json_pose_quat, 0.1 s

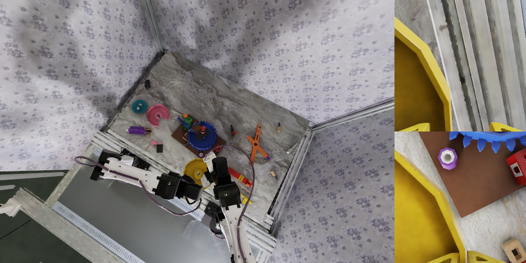R 202 -111 164, 23 32 -92, 83 -56 2, 3. L 59 -50 170, -6 -23 -97, -98 20 1, 32. Camera 168 -44 942, 20 11 -97, 50 -87 0
{"right": {"position": [0.202, -0.111, 0.164], "rotation": [0.086, -0.863, -0.463, -0.182], "gripper": 0.003}, "left": {"position": [0.059, -0.050, 0.170], "rotation": [0.096, 0.626, -0.770, 0.074], "gripper": 0.032}}

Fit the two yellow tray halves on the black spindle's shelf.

{"right": {"gripper": 0.000}, "left": {"position": [0.063, -0.053, 0.162], "rotation": [0.092, 0.635, -0.762, 0.085], "gripper": 0.031}}
